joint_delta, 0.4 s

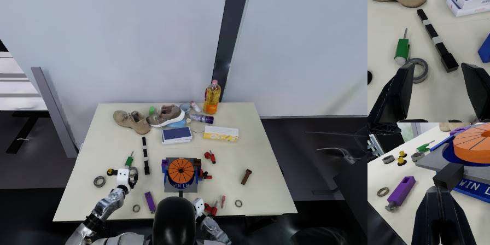R joints 7 -41 26 -40 42 12 8, 217 -14 86, 62 78 -10, 73 -62 -28, 0. L joints 3 74 13 -33 -88 31 26, 311 234 131, 90 -7 -44, -7 -100 1, 49. Camera -84 -17 987, 66 2 -75, 7 -100 3

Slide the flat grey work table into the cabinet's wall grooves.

R452518498522517527489500 L500500500500500500500501
